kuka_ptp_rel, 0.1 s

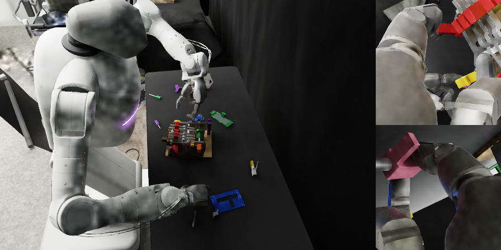R joints 1 -58 65 96 -110 -8 -6, 376 -245 28, 18 49 -85, -95 32 -1, 13, tips -42 -84 194, -41 -104 194, -24 -78 97, -5 -82 91, 16 -87 80. L joints 85 -44 -6 93 -71 38 1, 345 74 191, -66 -20 -72, 73 -42 -55, 48, tips -50 67 199, -48 124 199, -25 77 99, -5 79 94, 14 83 85. Camera 259 -829 1058, 8 68 -73, 99 -12 0

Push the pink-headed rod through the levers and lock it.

R: PTP_REL {A1 0.18, A2 -0.18, A3 -0.11, A4 0.23, A5 -0.18, A6 0.37, A7 -0.27}
R: GRIP(0.0)
L: GRIP(49.3)
